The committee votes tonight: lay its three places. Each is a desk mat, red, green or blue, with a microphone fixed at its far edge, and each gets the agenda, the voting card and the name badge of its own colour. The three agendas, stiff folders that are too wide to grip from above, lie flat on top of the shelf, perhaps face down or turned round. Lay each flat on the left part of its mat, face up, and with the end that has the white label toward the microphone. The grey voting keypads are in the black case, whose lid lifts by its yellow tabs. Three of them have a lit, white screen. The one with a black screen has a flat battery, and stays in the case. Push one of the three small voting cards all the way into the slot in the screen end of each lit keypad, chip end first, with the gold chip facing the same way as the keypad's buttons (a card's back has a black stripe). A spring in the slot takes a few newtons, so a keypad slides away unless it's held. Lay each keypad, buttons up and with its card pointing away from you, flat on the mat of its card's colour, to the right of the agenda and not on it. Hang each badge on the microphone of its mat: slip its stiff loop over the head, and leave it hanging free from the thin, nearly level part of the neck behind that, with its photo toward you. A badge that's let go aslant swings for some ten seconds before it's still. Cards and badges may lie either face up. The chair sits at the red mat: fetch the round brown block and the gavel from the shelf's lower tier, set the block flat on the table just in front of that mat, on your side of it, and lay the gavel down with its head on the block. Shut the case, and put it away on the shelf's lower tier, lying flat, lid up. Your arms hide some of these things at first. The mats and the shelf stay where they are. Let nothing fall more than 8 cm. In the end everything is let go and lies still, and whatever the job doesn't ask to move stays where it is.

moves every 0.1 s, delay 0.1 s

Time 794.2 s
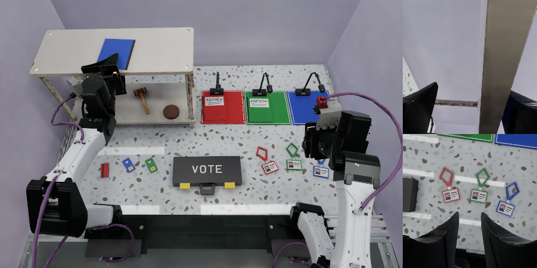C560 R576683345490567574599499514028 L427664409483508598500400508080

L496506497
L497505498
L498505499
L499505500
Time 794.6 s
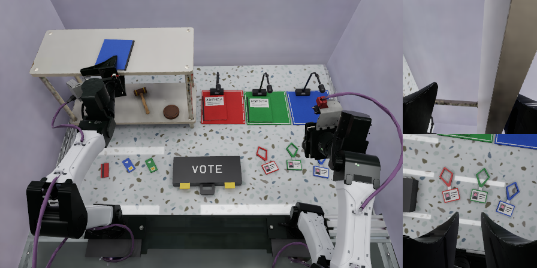C560 R576683345490567574599499514028 L427664408483508598498400508080

L499505500
L499505500
L499505500
L499505500
L499505500
L499505500
L499505500
L500505500
L500504500
L500504500
L500504500
L500504500
L500504500
L500504500
L500504496
L500504493
L500504488
L501504484
L501504483
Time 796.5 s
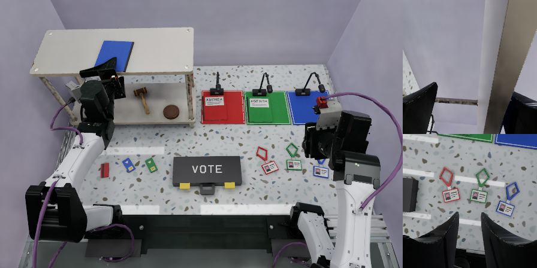C560 R576683345490567574599499514028 L426664405483508598498400508081

L501504482
L502504483
L502504483
L502504483
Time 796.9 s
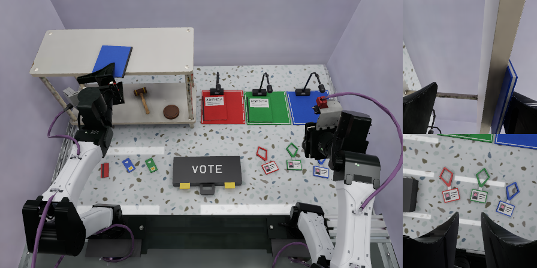C560 R576683345490567574599499514028 L426664399483508598497400508081

L503504483
L504504485
L503504488
L503504493
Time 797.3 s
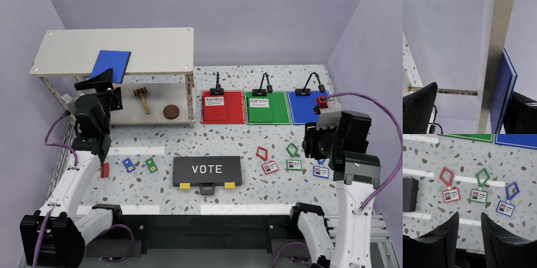C560 R576683345490567574599499514028 L425664394482508598497400508081

L503504498
L504504500
L504504501
L504498501
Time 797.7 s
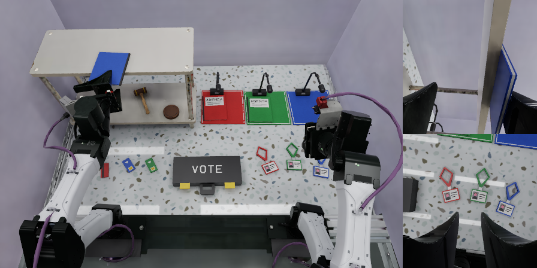C560 R576683345490567574599499514028 L425664393482508598497400508081

L504492501
L504483501
L504474501
L504468501
L504463502503501501500
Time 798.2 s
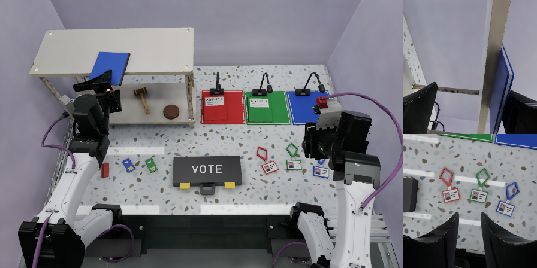C560 R576683345490567574599499514028 L425664392481514597498401514081

L504464502506501501500
L504465503508501500500
L504467503509501500500
L504466503510501500500
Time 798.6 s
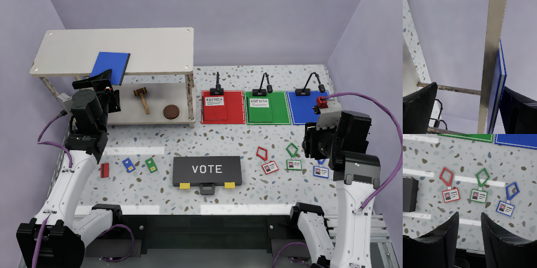C560 R576683345490567574599499514028 L425664392481519596498402519081

L504464503511501500500
L504464503511501500500
L504466503510501500500
L503474502509501500500
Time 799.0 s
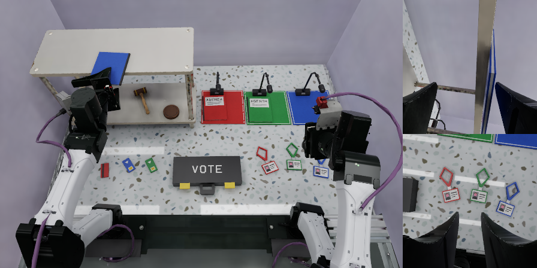C560 R576683345490567574599499514028 L426659393482515597499401515081

L502483502506501500500
L501492501504500500500
L501496501
hold
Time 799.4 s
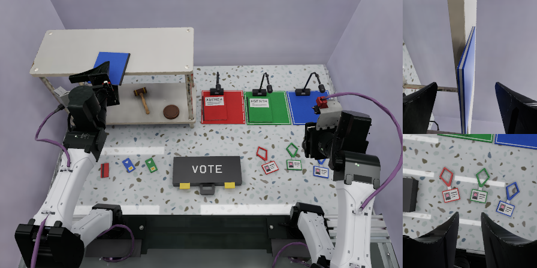C560 R576683345490567574599499514028 L426655393482509598499400509081

hold
L499502500
L499503500
L499502500
L499502500
L499502500
L499502500
L500502500
L500502500
L500502500
L500502500
L500502500
L500502500
L496502498500503500500
L493502496501506500500
L489502493502511500500
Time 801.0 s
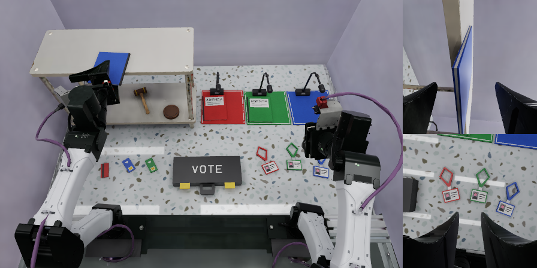C560 R576683345490567574599499514028 L425654393483509598499400509081

L488501490504514500500
L496501490504514500500
L503501490504515500494
L507500491505515501494
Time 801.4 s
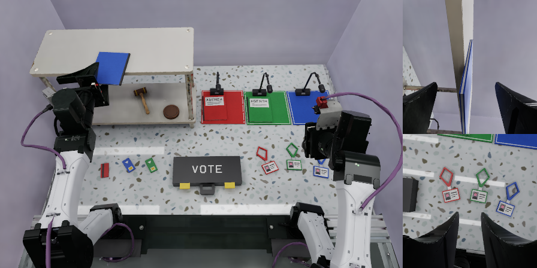C560 R576683345490567574599499514028 L420655392490507599498400507080

L502500491505514501495
L500500491504512501500
L502498491504512501491
L503499491504512501491
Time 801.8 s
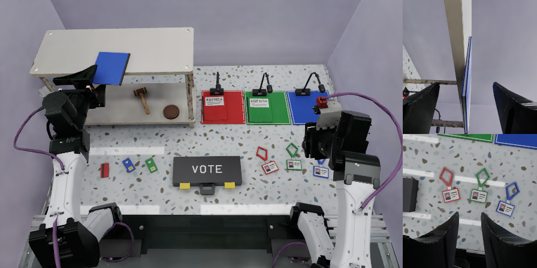C560 R576683345490567574599499514028 L417654390498505600499400505073

L502501491504512501493
L503503493503509500500
L505503495502507500500
L507504497501506500500
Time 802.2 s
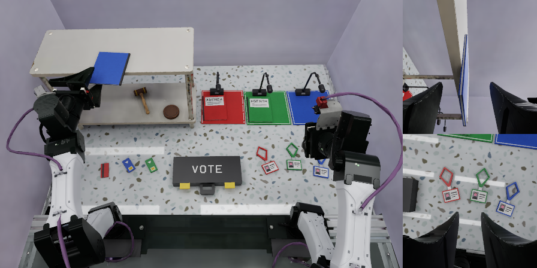C560 R576683345490567574599499514028 L417653389505502600499400502067

L505504498501504500500
L503505498501503500500
L502505499
L501505499
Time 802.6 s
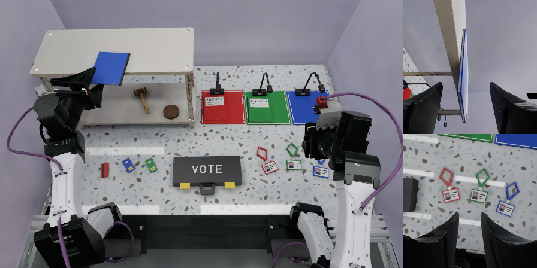C560 R576683345490567574599499514028 L418654388508501600500400501067

L500502499
hold
hold
hold
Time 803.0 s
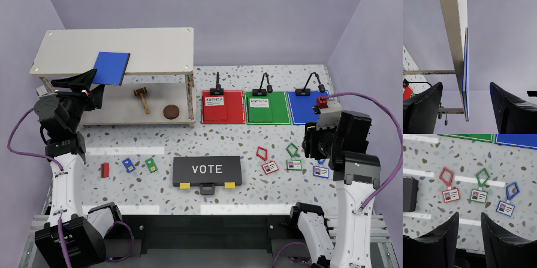C560 R576683345490567574599499514028 L418654388509500600500400500067

hold
R495491506504501503500 L500500500499500500460
R490483512508502506500 L500500500499500500460
R483471518513502509506 L500494500499500500460
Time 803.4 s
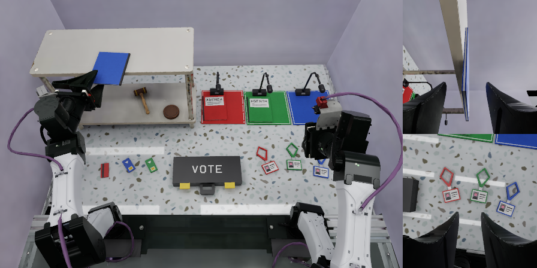C560 R575683345489566574599501514028 L418654388509500600500400500029

R480460524518503511506 L500487500499500500471
R483457524519504511500 L500484500499500500476
R481446527522505512500 L500472495500500500491
R478438529525506514500 L500463489
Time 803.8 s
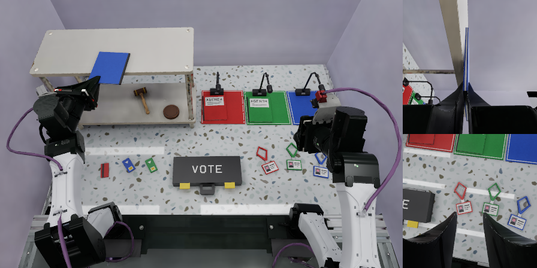C560 R568675351483556581598509515034 L418653388509502600499400502005

R476435529525505514507 L507462486503500499500
R479436528525506514507 L515464484504501498500
R484441526523507513505 L522470483505502497496
R484443525522508512500 L531472490506503494496
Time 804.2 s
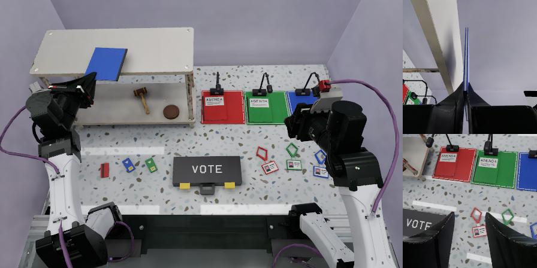C560 R559662357477537590597517518040 L420647385510501600499400501005

R483442524522507512500 L539472496508503491496
R483440523522507513500 L542472501509503489496
R484440522522508514506 L541470503511501488496
R483440521522508514506 L536469503512499487496
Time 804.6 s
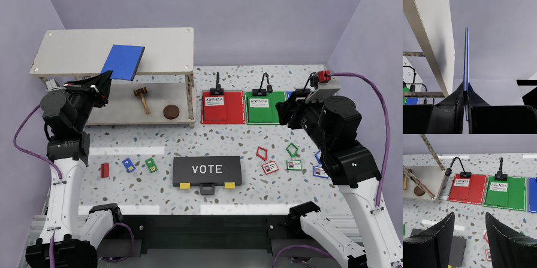C560 R552651363475521595595522520041 L435642384518496598492400498005

R482440519522508515505 L535470505512498485496
R480441519521509516500 L534471506511497484496
R479442517521509517500 L534471507511496483496
R478443516520509518500 L533469506511495482496
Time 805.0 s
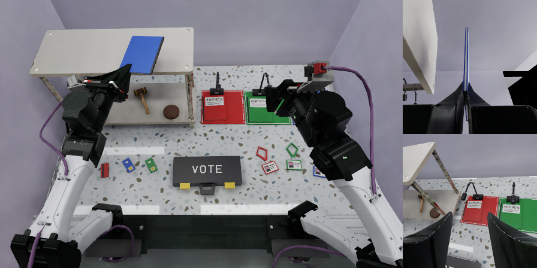C560 R542640368475504597593528523046 L450638385522487597481402491005

R476447514519509520500 L532467505511494481496
R475450512518509521500 L531465504510494480496
R473453510518508522500 L530462503510494480496
R477459507516507521500 L530458503510493479496
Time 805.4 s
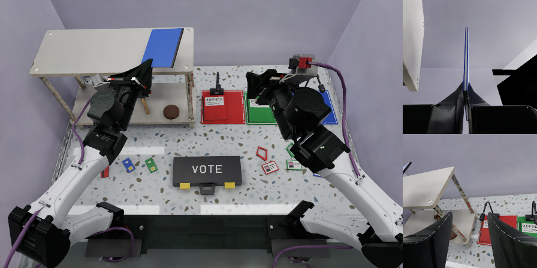C560 R529633372478490597590537525046 L464637388520482596470405489005

R482465504514506520500 L530453501511493477496
R484473503511505518500 L530452500511493476496
R492481501508505513500 L531457500509492475496
R498489501505504509500 L531461500508492475496
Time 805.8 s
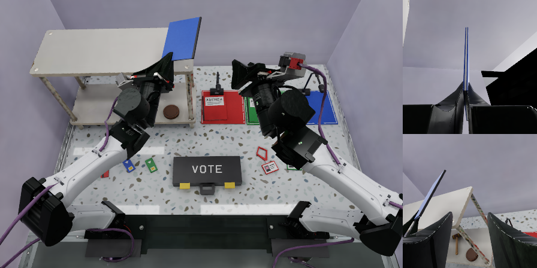C560 R521625374483476596584547527046 L478632390514475596457411484005

R504494501503504505500 L532465500506493474496
R505496500502503503500 L531471499505493474496
R503500500 L531476499504493473496
R502502501 L531480498503493474496
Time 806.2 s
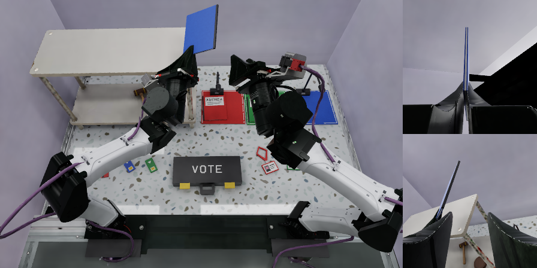C560 R522623374487472595582551526046 L493629392505472596444420479005

R501503500 L531487497503494473496
R500502500 L531492497502494473496
L527494496501495474496
L526498495501495475496
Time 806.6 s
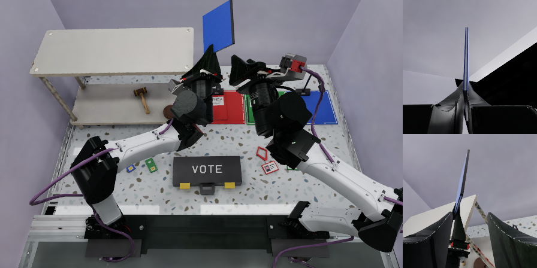C560 R522623374488472595582551525046 L506632393495472596431432476005

L523500494501496476496
R499499505 L514496494501497480496
R498497511 L506493494501498486496
R497495519 L498488493501499490496
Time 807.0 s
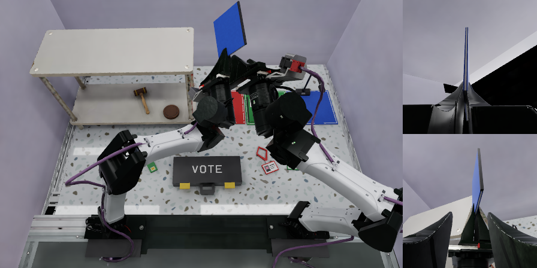C560 R522624374487473595583550525046 L512636394487474596423442474005

R496491525 L497484493502500492496
R498486520 L500485493502501494496
R498483515502497503500 L501486494501502495496
R498483512501496503500 L502488494501502496496
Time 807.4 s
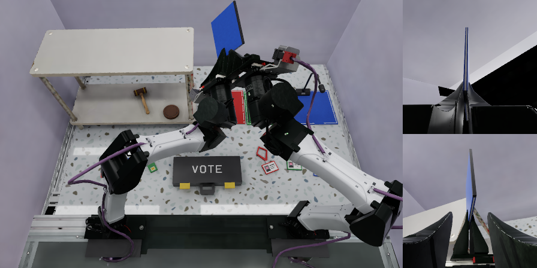C560 R521625381489474596584549523046 L511633393485473595421446472005

R498484513501497503500 L503493495
R497487513500497502500 L503497497
R497491509500497501500 L501498499
R497492508
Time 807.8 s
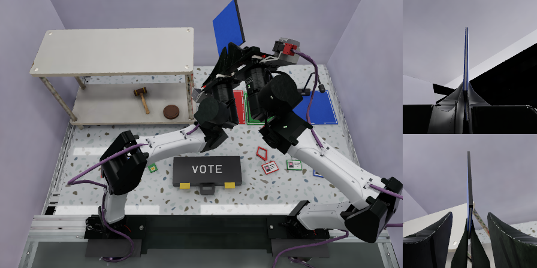C560 R520622385488473596584549524046 L512632392486473595419449473005

R499490508
R499488509 L499498500
R499488510 L498497500
R499490507 L498497499
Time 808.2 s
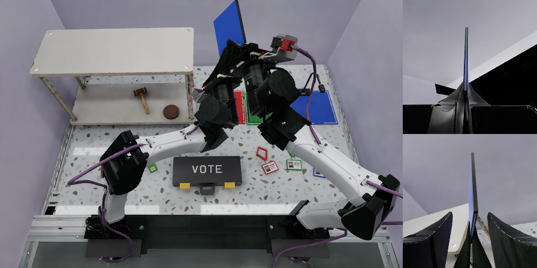C560 R520622387488473596584549524046 L512633392486473595419447473005

R500491504 L497496499
R501492502 L497496499
R501491501 L497497499
R501491501 L498498500
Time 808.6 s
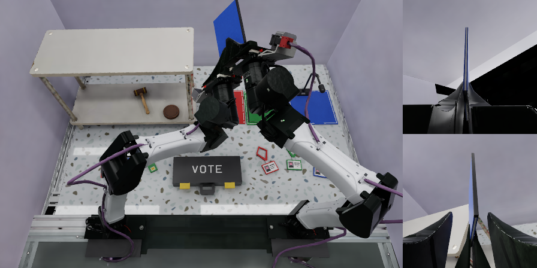C560 R520622388487474596584549525046 L512632392486473595419448473005

R501492501
R500496501
hold
R499502501
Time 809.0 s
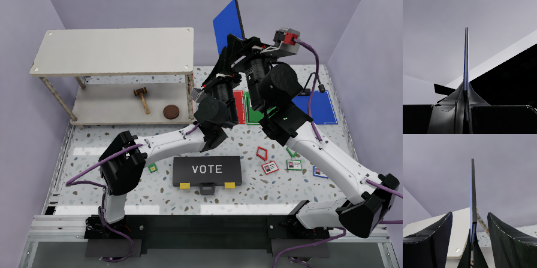C560 R520619388486473595582550526046 L512631392486473595419448473005

hold
hold
hold
hold
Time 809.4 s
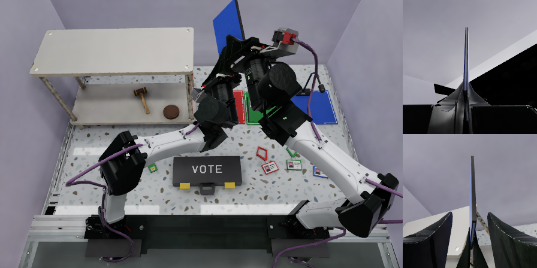C560 R520620388486473595583550526046 L512631392486473595419448473005

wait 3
R501499500500501501460
R501499500500501501460
R501499500500501501465
R501499500501500500494
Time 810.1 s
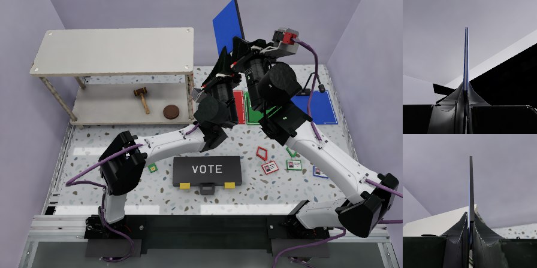C560 R520620388486473595582551526005 L511631392486473595418449473005

R502499500501501500495 L502502500
R502499500501501499495 L502502500
R501499499501501499496 L502502500
L501501501
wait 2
L502501500
L502501500
L501502500
L501502501
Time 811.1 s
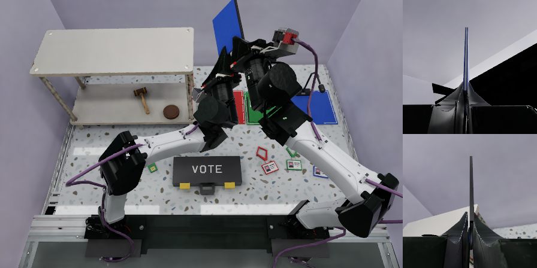C560 R519620388486473595582551526005 L511631391486473595418449473005

L501502501
L501502501
L502502501
L502503501
L502503501
L501502501
L501503501
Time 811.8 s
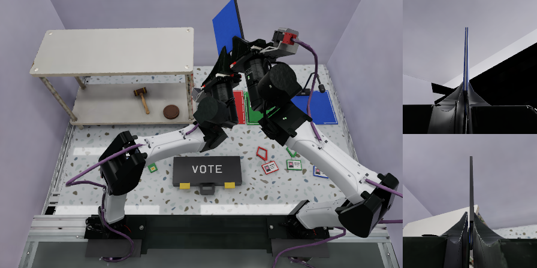C560 R519619388486472595582550527005 L511631391486472595418450473005

L501503501
L501503501
L501503501
L501502501
L501503501
L501502501
L501502501
L501502501
L501502501
L501502501
L501502500
L501502500500499501536
L500501500500499501536
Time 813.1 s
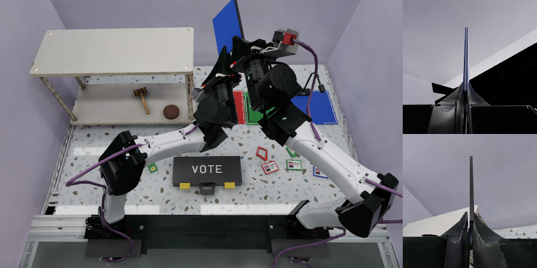C560 R520620388487472595583549526005 L512631392486473595420447473009

L499500500500500499531
R496499499499497503495 L497498499501501495500
R495499499499496503495 L497498499501501493500
R495499499499496503495 L497497499502501493500
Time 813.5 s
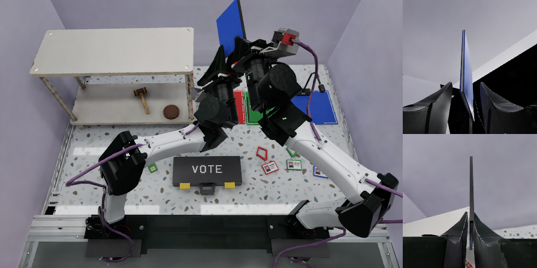C560 R521620388489473596585548524005 L512632392486473595422443473040

R495499499500497503495 L496497499502501494500
R496498499500497502495 L499501487501500495500
R497497499 L501505475501500496500
R498498499 L503510465
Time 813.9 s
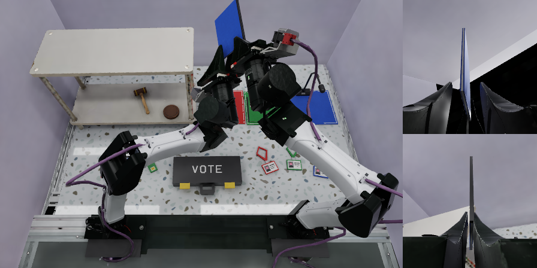C560 R520620388487473596583550525005 L512631390485473595419448473040

R499498499 L506514459
R509504503500502496495 L503509470498499505500
R519510506499505491495 L499504482497497510500
R530519509498508485495 L498503492495496516500
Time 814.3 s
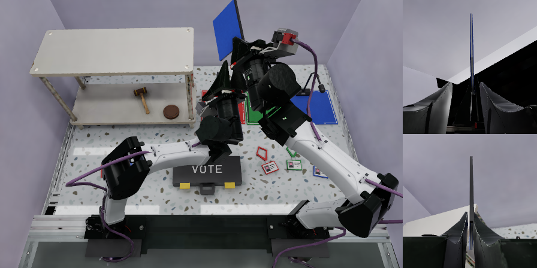C560 R521620389487474596583549525005 L516636380488474596420446475040

R535528510497509480495 L499501494493496521500
R527528508497508481495 L499498494494497519500
R525532509496507479495 L501499492493498521500
R525535510495507477495 L503503491492499524500
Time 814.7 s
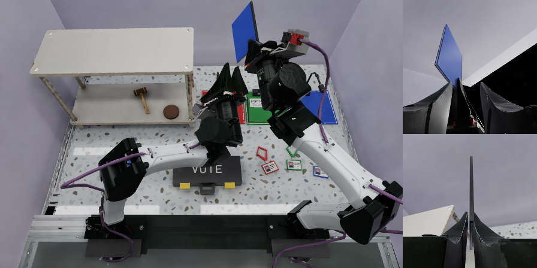C560 R532626392492477597591538516005 L515636380488477596429435475040

R522532508495505479495 L505507492493499523500
R525533509495506478495 L505509491492499524500
R525533508495505477495 L505511490492499525500
R521530507496504480495 L504511491493499523500
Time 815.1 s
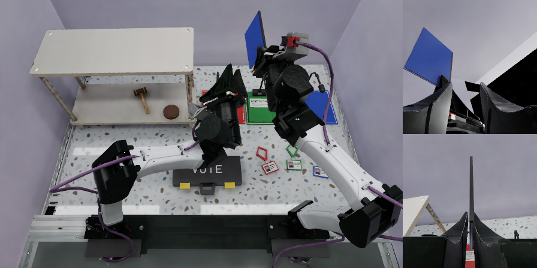C560 R539635394494484598597521510005 L517638378491481598442421479040

R523533508494504478495 L503511489493500525500
R524535508494504477495 L502512489493500526500
R521530506495504480495 L501512490494500523500
R523534506494504478495 L501513488494500524500
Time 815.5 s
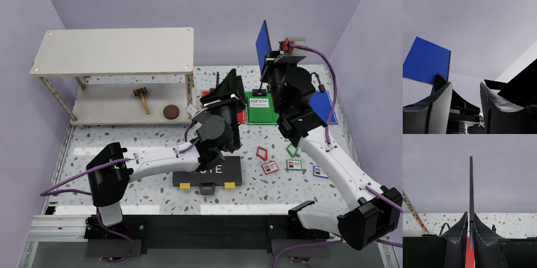C560 R547644397495491599600504505005 L518641376495485599457411484040

R523535507494503477495 L501515487494500526500
R521530506494502480495 L500515488494500524500
R524534506493502479495 L499515487495501525500
R524535506493502478495 L498517487495501526500
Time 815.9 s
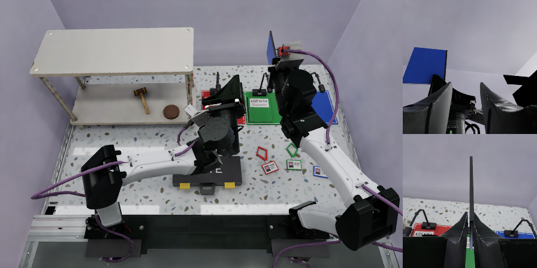C560 R553652399497498600599487503005 L520644374498489599474404489040

R520533505494501480495 L498516488495501523500
R522537506493501478495 L498517486495501524500
R522537507493500477495 L498519485495502526500
R520534507493500480495 L497518486496501524500
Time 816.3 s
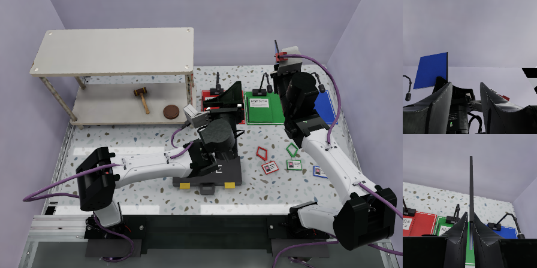C560 R560661400498506600595470504005 L520648371502493600492401493040

R522538507492500479495 L495519485496501525505
R522540508492499478495 L495520484496502526505
R519537506492498480495 L494519486496502524500
R522539506492498479495 L493520485496502525500
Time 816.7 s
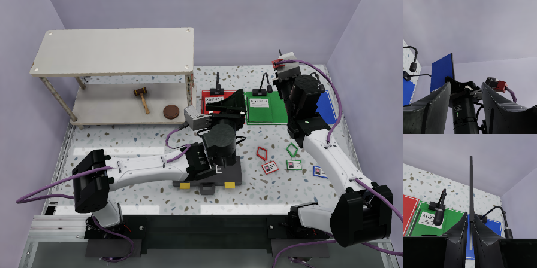C560 R567672401499515599589455507005 L521653367505497600511401496044

R522538506492497478495 L493521484497502526500
R519533505493497480495 L494521485497502523500
R521536506493496479495 L493523484497503525500
R521537506493495477495 L492523484497503526500
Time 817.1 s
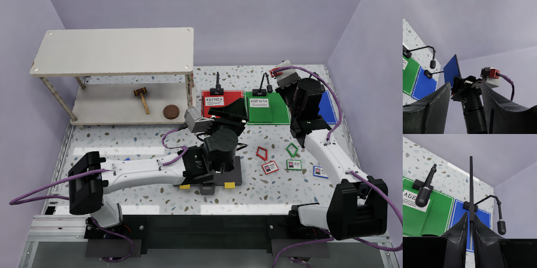C560 R573681402500524597580442514005 L521658364509501600528404498044

R519532505495495480495 L491519486498503523500
R521534505494495479495 L491520484498503525500
R522533505495493478495 L491524483498504526500
R518525505497494481495 L491521485498504523500
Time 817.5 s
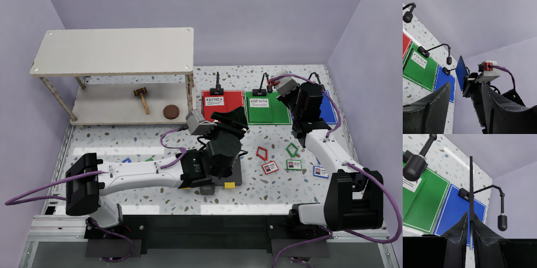C560 R579692402500533594569432524005 L520663360511505599546411499044

R520529505496493479495 L489523483498504525500
R520531505496491477495 L488524483498505527500
R516523505498492480495 L489519485499504523500
R518527504497491479495 L489523484499505525500
